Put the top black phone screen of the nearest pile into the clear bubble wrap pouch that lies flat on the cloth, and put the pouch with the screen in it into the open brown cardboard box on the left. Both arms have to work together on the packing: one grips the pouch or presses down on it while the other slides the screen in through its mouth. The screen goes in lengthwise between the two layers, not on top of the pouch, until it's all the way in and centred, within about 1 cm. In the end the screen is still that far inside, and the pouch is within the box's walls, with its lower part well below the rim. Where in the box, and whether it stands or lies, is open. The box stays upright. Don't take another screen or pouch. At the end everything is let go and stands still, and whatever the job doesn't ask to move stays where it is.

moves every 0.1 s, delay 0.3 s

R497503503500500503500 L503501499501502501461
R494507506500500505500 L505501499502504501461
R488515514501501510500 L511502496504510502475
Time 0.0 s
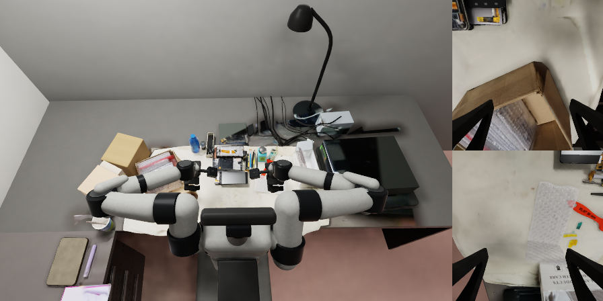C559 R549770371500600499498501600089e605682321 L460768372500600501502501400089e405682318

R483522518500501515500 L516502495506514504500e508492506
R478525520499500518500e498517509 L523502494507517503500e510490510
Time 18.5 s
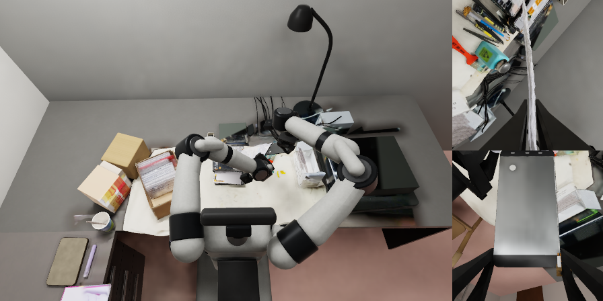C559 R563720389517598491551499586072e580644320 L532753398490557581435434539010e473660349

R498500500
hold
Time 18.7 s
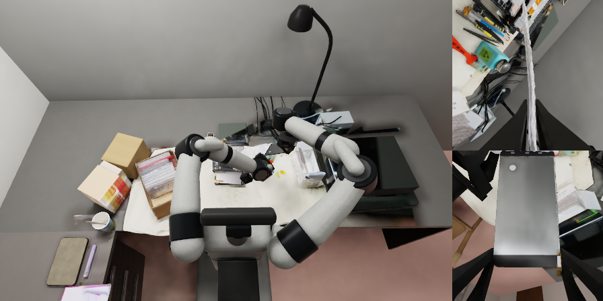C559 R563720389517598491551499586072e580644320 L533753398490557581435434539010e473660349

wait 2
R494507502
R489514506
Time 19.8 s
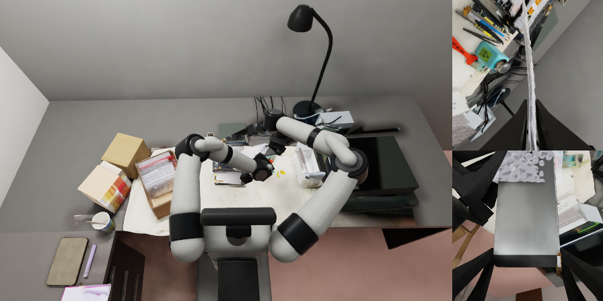C559 R556729393517598492550499586072e579649330 L532753398490557581435434538010e473660349

R478516509 L483508503
R476519510 L484508502
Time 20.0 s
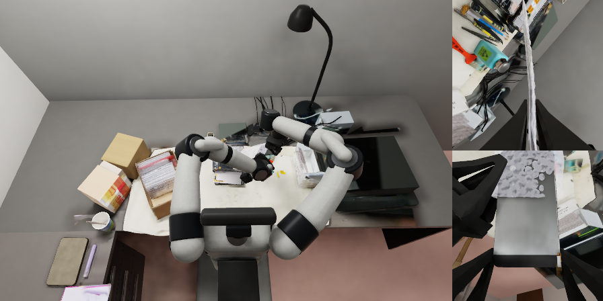C559 R551733395517598492551498586072e576652335 L532752399491556582435434538010e472660349

R479518508 L485507502
R481516506502500505490 L482507503502499505491
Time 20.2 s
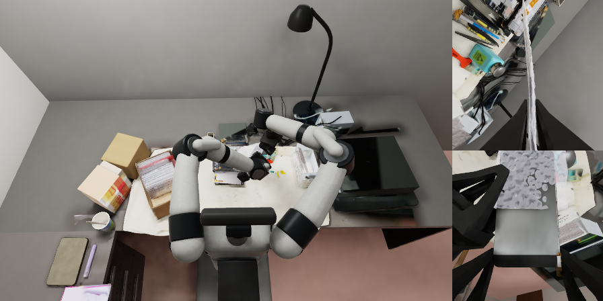C559 R547736397517598492551498586072e573654339 L529753400490556582436433538010e471660349

R483516506505501510490e508511504 L481505505505500509491
R491511503503501507490e504502499 L487505502504500507491
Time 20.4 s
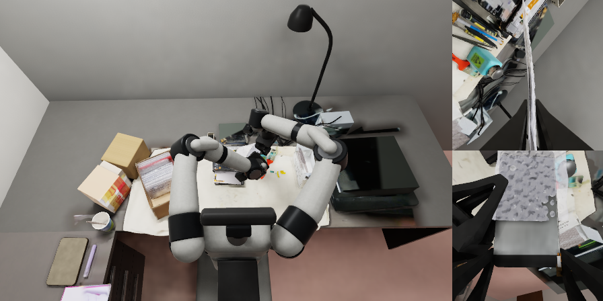C559 R543739399517598492550498586072e572657342 L526754401490556582436433538010e469660349

R492508504503501506490 L490503502504501506491
R490507507505500506490 L488502505505500507491
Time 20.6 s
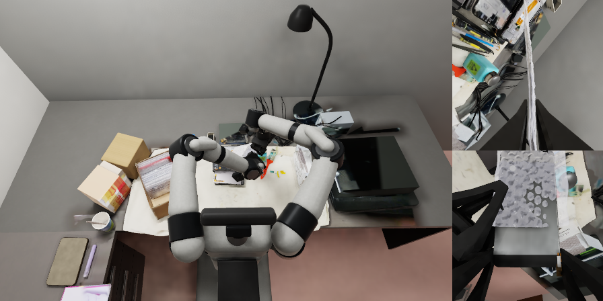C559 R537743400511599495551499586072e572660344 L521756402486554583439429535010e469660349

R489509506505500507490 L485503505504500507491
R494507502502500505490 L489504502502500505491
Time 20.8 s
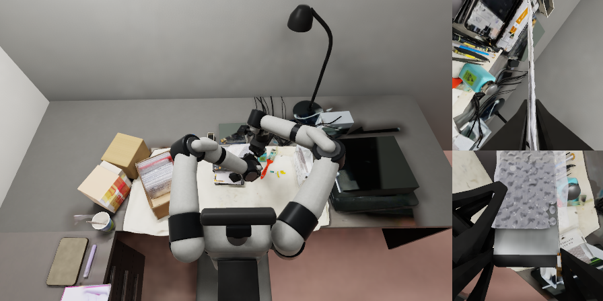C559 R536744400508600496551499586072e573661344 L520756402485552584441427535010e470660349

R496505502502501505490e502498497 L491502502502500505491
R495504503503500505490e501496496 L490502503503500505491
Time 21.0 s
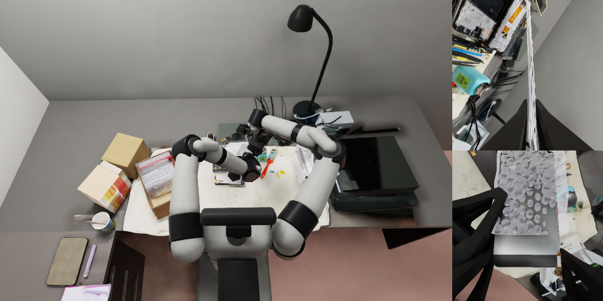C559 R533746401503600500551498586072e574662345 L517757403483548586445423532010e471661349

R496503502502500504490 L491503502502500505491
R497501502502501503490 L493501503502500504491
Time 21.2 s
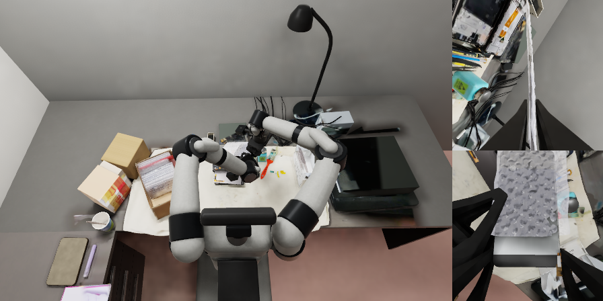C559 R532747402499600502551499586072e575663344 L516757404481546587447421531010e471661349

R498502501502501503490 L493501503502500504491
R498503501502500503490 L491502502502500504491
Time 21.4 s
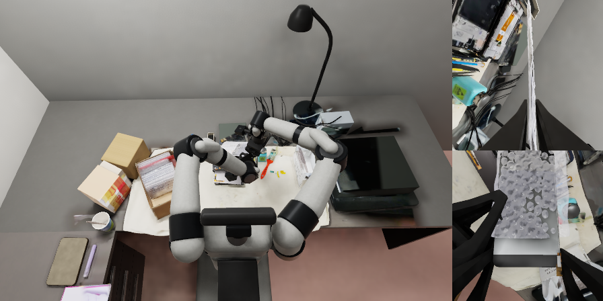C559 R531748402497600503551499586072e575663344 L515757404480545587449419530010e472661349

R497503502502500503490 L491502502502500504491
R498502502 L493502502501500503491
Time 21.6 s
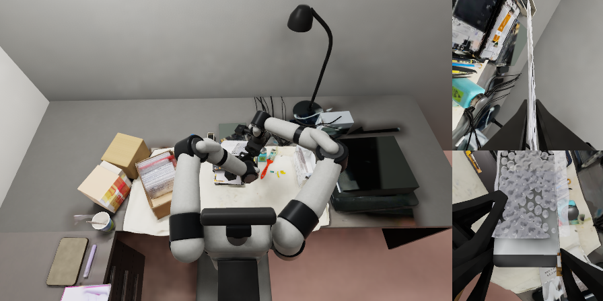C559 R530748402495600504552499586072e576663344 L514757404480543588450418529010e472661349

L495502501
L496501501
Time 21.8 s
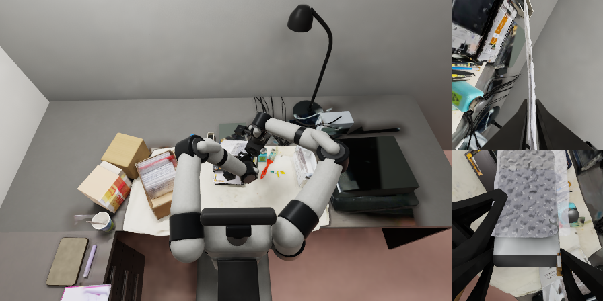C559 R529749403493600505551499586072e576663344 L513757405479541589452417527010e473661349

L496501501
L496501501
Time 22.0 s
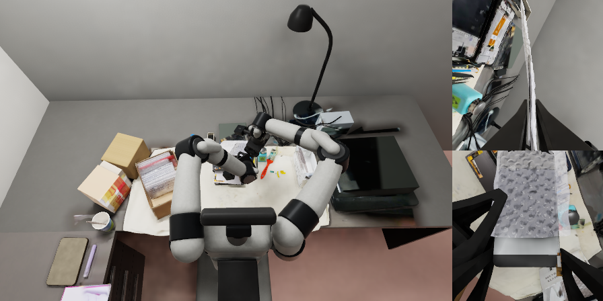C559 R529749403493600506551499586072e577664344 L512757405478541589453416527010e473661349

L497501500
L498501500
hold
